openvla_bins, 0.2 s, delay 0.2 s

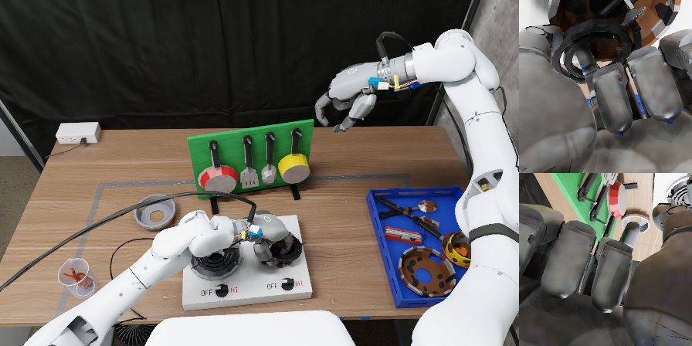R 164 -108 900, -16 69 70, 72 56 -40, 18, tips -60 -150 230, -56 -174 230, -30 -144 134, -9 -147 130, 10 -154 122. L 53 227 1044, 10 72 69, 57 -61 55, 15, tips -57 156 221, -58 182 223, -30 153 127, -9 155 123, 10 161 115. Camera 1013, 0 -66 -75

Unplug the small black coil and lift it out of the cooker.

128 128 128 128 128 128 53 128 128 128 128 128 128 128 128 128 128 128 128 128 128 128 128 129 128 128 128 128 0 128 128 128 128 128 128 128 128 128 128 128 128 128 128 128
